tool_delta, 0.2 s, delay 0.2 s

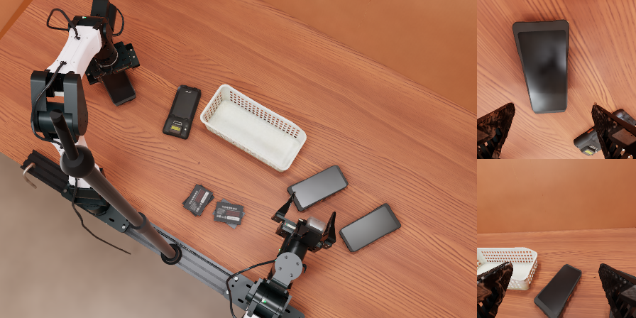R 175 1209 240, 43 9 90, 89 10 -44, 96. L -327 1310 630, 2 100 4, 92 -3 39, 92. Camera 1394, 0 96 28, 100 0 0

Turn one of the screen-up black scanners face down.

R500500500 L504494509503498496499
